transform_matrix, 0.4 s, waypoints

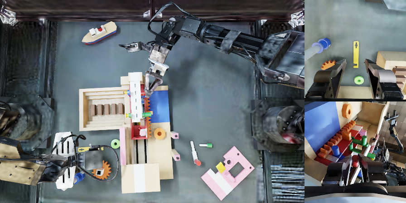R 103 14 134, -84 39 -38, -42 -2 91, 13. L -103 250 86, -1 -1 -100, 100 9 -1, 39. Camera 0 1 699, 12 0 -99, 1 -100 0
right matrix: -0.349 -0.420 -0.837 0.103 -0.919 -0.020 0.394 0.014 -0.183 0.907 -0.379 0.134; gripper: 0.013
left matrix: -0.095 0.995 -0.009 -0.103 0.995 0.095 -0.009 0.250 -0.008 -0.010 -1.000 0.086; gripper: 0.039

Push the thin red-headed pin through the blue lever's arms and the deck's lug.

right matrix: -0.350 -0.420 -0.838 0.103 -0.919 -0.020 0.394 0.014 -0.182 0.908 -0.378 0.134; gripper: 0.000
left matrix: -0.095 0.995 -0.001 -0.102 0.995 0.095 -0.002 0.251 -0.002 -0.002 -1.000 0.047
